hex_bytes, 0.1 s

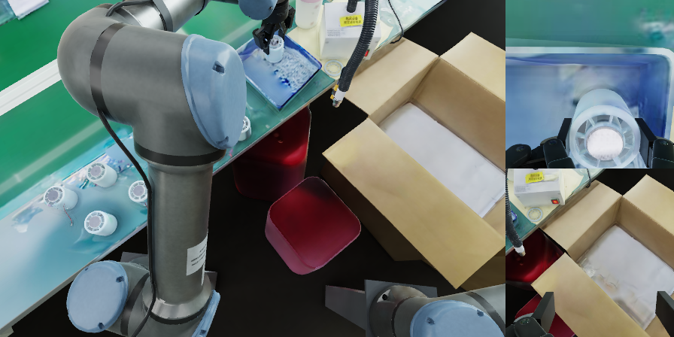R 403 338 269, 6 88 48, 99 -1 -11, 87. L 23 701 652, 0 100 0, 74 0 67, 57. Camera 763, -5 94 34, 100 6 0

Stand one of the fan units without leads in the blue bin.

8008008008008008000057FE7FF809800800800D01
